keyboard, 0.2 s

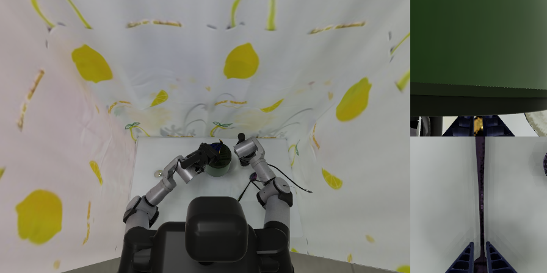R 268 1284 416, 26 97 3, -49 16 -86, 15. L 83 1082 434, 60 55 58, -73 9 67, 10. Camera 1299, 1 91 41, 100 -1 0

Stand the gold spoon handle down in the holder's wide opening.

R> f1 x15 L> r1 z17
